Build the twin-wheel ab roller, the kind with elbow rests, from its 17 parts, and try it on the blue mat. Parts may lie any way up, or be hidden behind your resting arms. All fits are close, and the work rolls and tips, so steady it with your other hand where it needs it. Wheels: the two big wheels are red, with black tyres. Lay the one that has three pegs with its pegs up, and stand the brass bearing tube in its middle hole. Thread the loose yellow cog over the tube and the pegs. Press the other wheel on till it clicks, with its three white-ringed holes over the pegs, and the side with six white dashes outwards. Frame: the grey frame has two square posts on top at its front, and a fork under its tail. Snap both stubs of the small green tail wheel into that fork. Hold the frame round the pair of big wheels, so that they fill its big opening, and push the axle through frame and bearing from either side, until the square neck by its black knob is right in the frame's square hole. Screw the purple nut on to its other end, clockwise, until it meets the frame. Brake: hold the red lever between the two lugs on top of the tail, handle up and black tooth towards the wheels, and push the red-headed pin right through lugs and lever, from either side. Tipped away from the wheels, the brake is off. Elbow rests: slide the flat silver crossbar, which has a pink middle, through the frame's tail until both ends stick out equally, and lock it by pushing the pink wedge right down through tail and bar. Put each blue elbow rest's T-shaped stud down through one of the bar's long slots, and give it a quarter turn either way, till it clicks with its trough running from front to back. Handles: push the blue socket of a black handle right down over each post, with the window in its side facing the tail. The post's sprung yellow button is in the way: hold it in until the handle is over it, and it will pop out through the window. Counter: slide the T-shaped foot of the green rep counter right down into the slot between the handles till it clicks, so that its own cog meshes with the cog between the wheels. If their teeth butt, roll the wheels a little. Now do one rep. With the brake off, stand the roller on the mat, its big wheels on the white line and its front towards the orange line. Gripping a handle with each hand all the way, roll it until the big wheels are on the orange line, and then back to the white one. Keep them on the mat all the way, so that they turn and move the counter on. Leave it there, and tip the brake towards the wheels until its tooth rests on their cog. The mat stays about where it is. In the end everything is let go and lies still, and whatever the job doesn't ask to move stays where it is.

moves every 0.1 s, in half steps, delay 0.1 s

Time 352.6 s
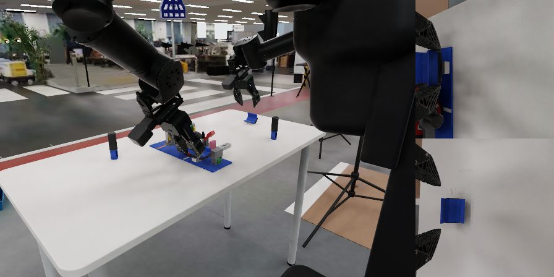C521 R550584582528590533423500564067e600496518 L490591450535586538428499569054e457487355

R509516518506502495500
R510514515506502495500
R509512511503502495500
R507512509502502496500
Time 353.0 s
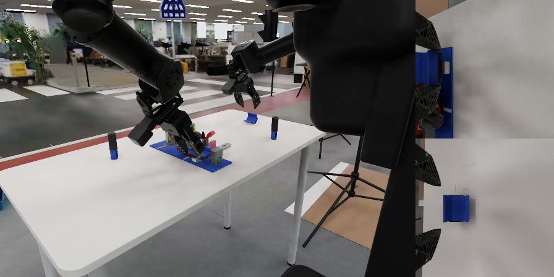C521 R552587586531588536425500566067e596498517 L490591450535586538428499569054e457487355

R506510511503500498500
R507510509505500496500
R506508508
R502506503
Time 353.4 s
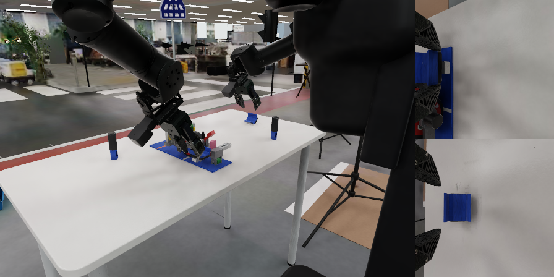C521 R553588588533586538425500566067e594499516 L490591450535586538428499569054e457487355

hold
hold
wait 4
R505512506
R512524511500502500500
